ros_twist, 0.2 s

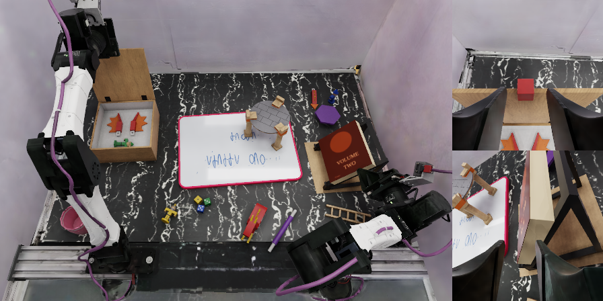R 219 -399 153, 98 11 -16, 1 -84 -54, 35. L 562 361 319, 93 5 -36, 6 -100 1, 47. Camera -168 12 930, 51 -1 -86, 0 -100 1

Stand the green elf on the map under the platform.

right_twist: {linear: {x: 0.000, y: 0.000, z: 0.000}, angular: {x: 0.00, y: 0.00, z: 0.00}}
right_gripper: {position: 0.036}
left_twist: {linear: {x: -0.088, y: -0.012, z: 0.006}, angular: {x: 0.14, y: 0.22, z: -0.21}}
left_gripper: {position: 0.048}
